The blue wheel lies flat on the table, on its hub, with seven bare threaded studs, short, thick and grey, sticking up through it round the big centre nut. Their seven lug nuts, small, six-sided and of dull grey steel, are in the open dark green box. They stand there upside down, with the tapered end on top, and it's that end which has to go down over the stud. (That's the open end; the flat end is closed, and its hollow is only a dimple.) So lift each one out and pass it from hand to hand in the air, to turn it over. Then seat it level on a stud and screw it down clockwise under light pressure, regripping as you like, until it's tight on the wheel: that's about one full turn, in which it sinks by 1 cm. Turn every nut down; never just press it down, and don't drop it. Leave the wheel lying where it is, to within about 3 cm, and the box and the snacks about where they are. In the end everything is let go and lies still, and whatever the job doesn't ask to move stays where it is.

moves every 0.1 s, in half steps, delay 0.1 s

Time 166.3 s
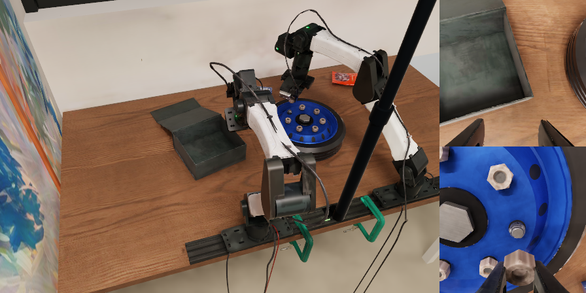C545 R569700504496600499411497545020 L517681452491577563598495519038

R499522502497488493500 L486504502495500507500
R500512497 L489504502495500507500
R498506496 L492504501
R497506493 L494500501
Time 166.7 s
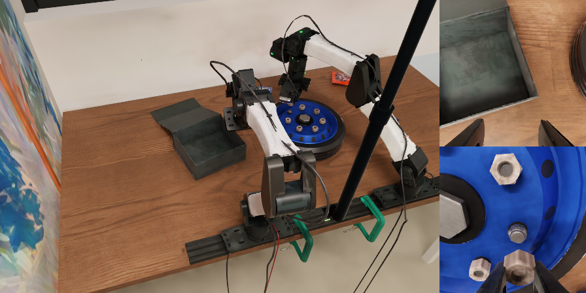C545 R569703505501600499407502537020 L516681452490578562598498519038

R497506493
R497506493
R497506493
R497506493
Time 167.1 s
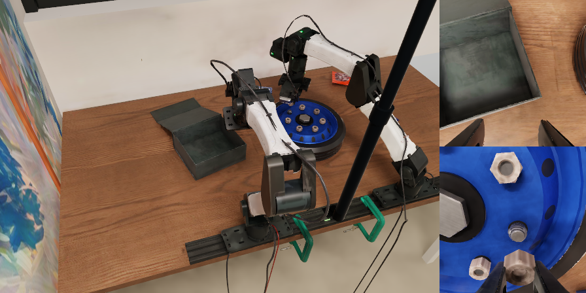C545 R570703505502600499407502537020 L516681452489578561598500519038

R495504497
R496502495
R497502498
hold
